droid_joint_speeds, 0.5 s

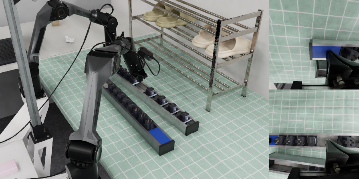R joints 45 130 -108 -15 53 47, 412 42 80, 39 10 -92, 8 -99 -7, 0. L joints -2 115 -84 0 60 -8, 398 281 55, 2 1 -100, 6 -100 -1, 0. Camera -214 -938 777, 44 72 -54, 85 -52 0

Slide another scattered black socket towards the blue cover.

[-0.03, -0.06, 0.02, 0.03, 0.05, -0.05, 1.00, 0.00, 0.00, 0.00, 0.00, 0.00, 0.00, 1.00]
